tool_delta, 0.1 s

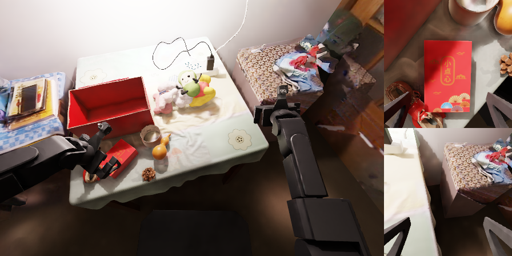R 300 512 388, 10 53 84, 99 -16 -2, 99. L -278 542 203, 20 94 28, 82 0 -57, 99. Base. Camera 621, 1 86 50, 100 -1 0

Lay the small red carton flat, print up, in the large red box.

R500500500 L500495501501500500500 B500500500
